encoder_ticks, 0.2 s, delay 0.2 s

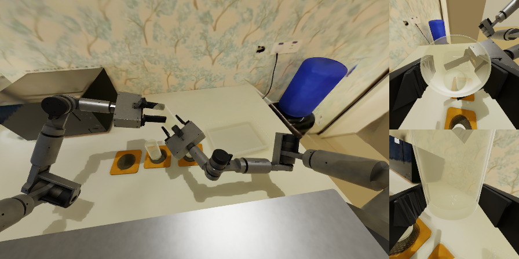R joints 142 -95 -142 -93 -32 66 48, 518 45 241, 89 45 -8, 44 -83 34, 72. L joints 46 87 -85 -99 -68 73 34, 509 74 320, 10 -93 -36, -99 -8 -7, 62. Base. Head -8 49. Camera 86 -9 682, 65 -8 -75, -13 -99 -1
3664,966,436,987,1690,2799,2599,72,2576,3042,1085,916,1278,2882,2435,62,0,0,2048,1957,2602

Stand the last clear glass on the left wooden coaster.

3664,966,436,987,1690,2799,2599,72,2568,3034,1080,905,1272,2891,2418,49,0,0,2048,1958,2601
